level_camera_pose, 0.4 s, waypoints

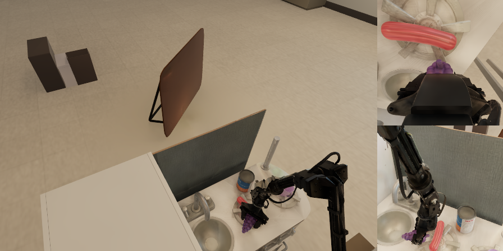R 219 816 339, -13 97 -21, 79 -3 -61, 38. Camera 891, 0 71 71, 100 0 0
R555704335487597479579497439038

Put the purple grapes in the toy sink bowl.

R539706331483597484564498423000
